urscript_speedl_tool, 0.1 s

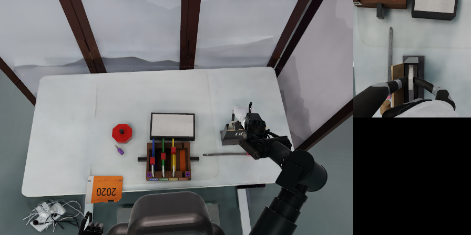R 253 1115 512, -24 97 -8, -8 6 100, 5, tips -28 137 180, -33 160 188, -34 130 137, -57 132 135, -75 133 133. L -328 1241 163, -17 0 98, 0 100 0, 30, tips 48 127 182, 54 172 190, 48 129 136, 70 131 131, 89 132 128. Camera 1275, 2 90 43, 100 -2 0

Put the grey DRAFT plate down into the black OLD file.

speedl(in_tool([-0.008, 0.005, 0.017, 0.00, 0.00, 0.00]), a=5) # right
rq_move(255) # right
set_thumb([0.000, 0.000, 0.000]) # right
set_index([0.000, 0.000, 0.000]) # right
set_middle([0.000, 0.000, 0.000]) # right
set_ring([0.000, 0.000, 0.000]) # right
set_little([0.000, 0.000, 0.000]) # right
speedl(in_tool([0.000, 0.000, 0.000, 0.00, 0.00, 0.00]), a=5) # left
rq_move(161) # left
set_thumb([0.000, 0.000, 0.000]) # left
set_index([0.000, 0.000, 0.000]) # left
set_middle([0.000, 0.000, 0.000]) # left
set_ring([0.000, 0.000, 0.000]) # left
set_little([0.000, 0.000, 0.000]) # left
